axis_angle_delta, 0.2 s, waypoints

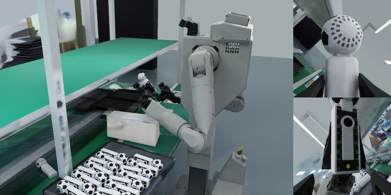R 333 -19 289, 43 79 44, 70 1 -71, 72. L 397 22 346, 36 -87 34, -70 -1 71, 44. Camera -271 1679 903, 35 -87 -34, -93 -37 0

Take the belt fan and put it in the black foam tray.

right position: 1.5 1.7 1.0; rotation: -0.81 -0.19 -0.55 1.4; gripper: 7.1
left position: 0.0 0.0 0.0; rotation: -0.53 -0.55 0.65 0.1; gripper: 0.0
